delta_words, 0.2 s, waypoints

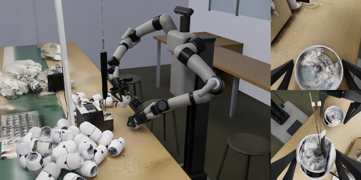R -67 722 1822, 44 82 -35, -52 -8 -85, 67. L -7 821 1701, -55 63 55, 72 1 70, 89. Camera 857, 0 34 94, 100 0 0

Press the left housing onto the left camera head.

R right 2 up 3 near 10 tipnear 4 cw 5 tipright 5 close 11 L right 0 tipaway 2 tipleft 2 open 1
